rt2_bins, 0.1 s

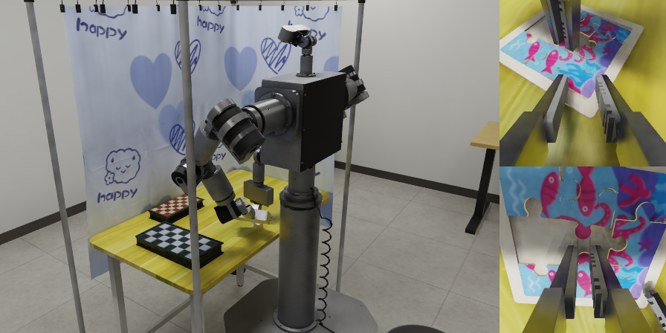R 260 -82 13, 0 1 -100, -99 17 0, 8. L 226 -34 17, 26 -75 -61, -94 -33 0, 20. Camera -761 1381 901, 55 -76 -34, -81 -59 0

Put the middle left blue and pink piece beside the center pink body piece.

0 128 128 128 128 128 128 238 128 128 128 128 128 128 190
